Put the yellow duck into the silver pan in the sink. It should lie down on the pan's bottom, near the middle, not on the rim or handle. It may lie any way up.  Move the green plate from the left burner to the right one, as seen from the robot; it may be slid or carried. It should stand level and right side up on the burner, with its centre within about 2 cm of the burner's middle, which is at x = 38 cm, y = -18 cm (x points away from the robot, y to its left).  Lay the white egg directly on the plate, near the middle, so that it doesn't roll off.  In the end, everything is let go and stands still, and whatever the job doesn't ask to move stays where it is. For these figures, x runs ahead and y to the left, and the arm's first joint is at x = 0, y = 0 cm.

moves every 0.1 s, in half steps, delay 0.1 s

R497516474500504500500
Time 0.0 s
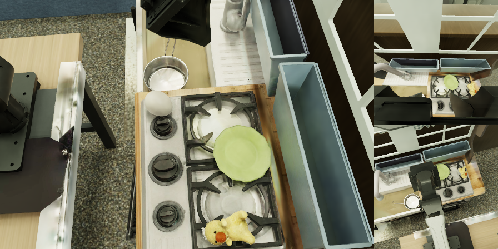C563 R500573324574567505508498400074

R493530448498508500500
R490542433498510502500
R483560428497508507500
R484568432497504509500
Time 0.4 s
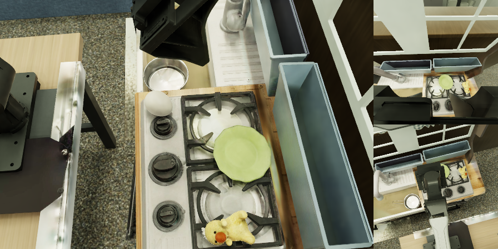C563 R499576312575566497499498400074

R487566437497502507500
R487564437497502505500
R489560437497500505500
R487558439496500503500
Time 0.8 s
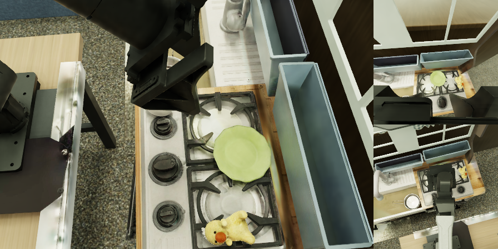C563 R497584301574567492493497400074

R489560437499502504500
R489566437499502504500
R489566439499502506500
R491574437499502508500
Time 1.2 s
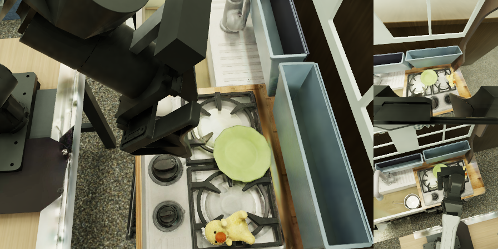C563 R496588289574566487487495401074

R489580439500500510500
R490578443502500510500
R489566463501498508500
R493558473501498508500
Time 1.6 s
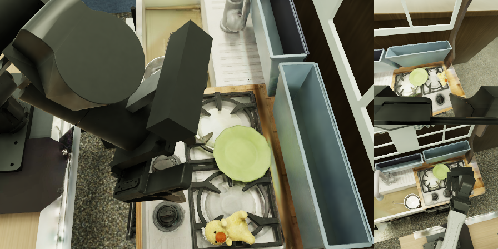C563 R495594280573566483483494402074

R492554477503498508500
R491558473503498508500
R488560476504500509500
R487558484504498509500
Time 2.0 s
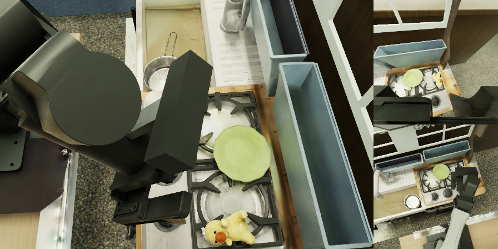C563 R495596275573565481481493402074

R488554490506498509500
R488552492506498509500
R486554492506498511500
R484556493506498511500
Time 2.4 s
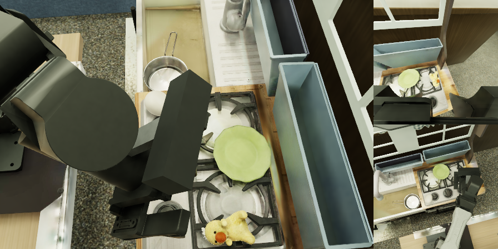C563 R495597272573565480480492402074

R485554495506498511500
R486550500506498511500
R487548506508496511500
R487548508508496511500
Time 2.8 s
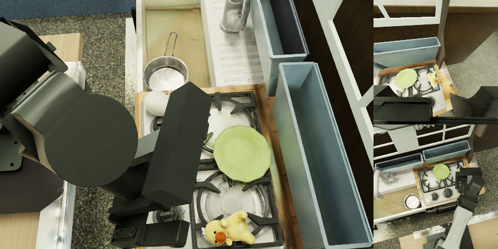C563 R495598270573565480480492402074

R487548508508496511500
R485546509508498511500
R485540507506498509500
R491524506503498506500
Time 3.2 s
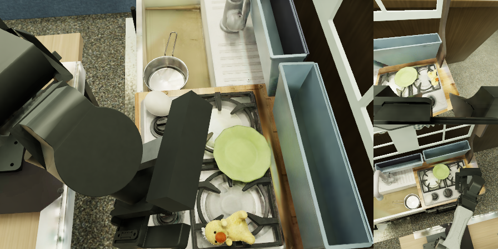C563 R493603271571569482481494402074

R496508503
hold
hold
hold
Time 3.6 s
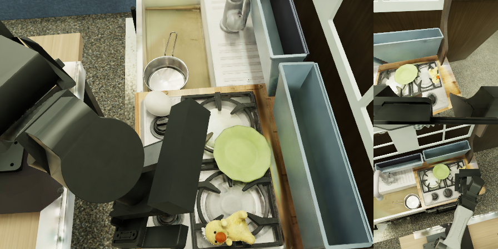C563 R493604272570569483482494402074

R520518496503498504500
R538536495505496507500
R555550492508494511500
R569538490505494507500
R563502491498494498500
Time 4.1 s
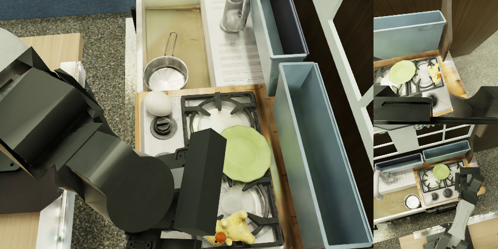C563 R497616271563577490485500401074

R565492488497496494500
R559494488497496496500
R561504487
R546502494
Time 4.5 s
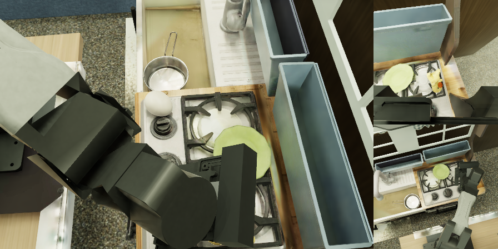C563 R503619270563577491487500401074

R540498497500498498500
R539492493498498498500
R543492492
R538496497500498498500
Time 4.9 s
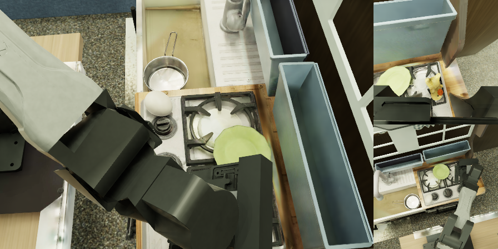C563 R506622269562578493488501401074

R535498500
R534496498500498500500
R536494498
R534492498
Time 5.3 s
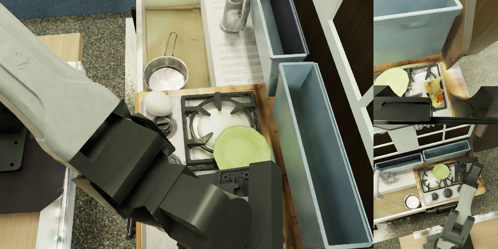C563 R509624268561579494489501401074

R525490502
R521488502
R521486502
R521486502
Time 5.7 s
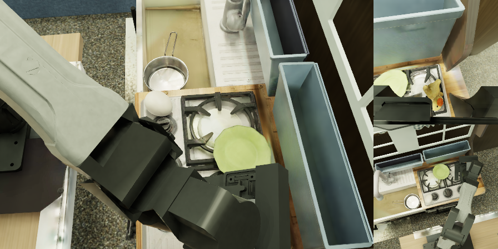C563 R509624268561579494489501401074

R519486503
R516488501
R506494499
hold
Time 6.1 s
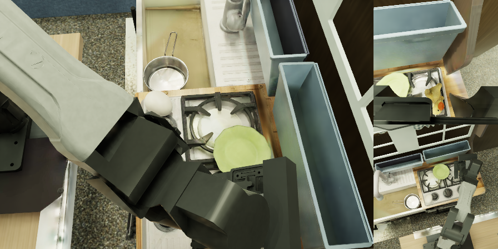C563 R512622269563578494490500400074

R496504501
R494504501
R496504501
R496502501
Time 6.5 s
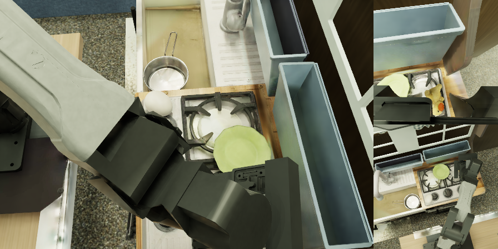C563 R512622269563578494490501401074

R496502501
R496502501
hold
hold
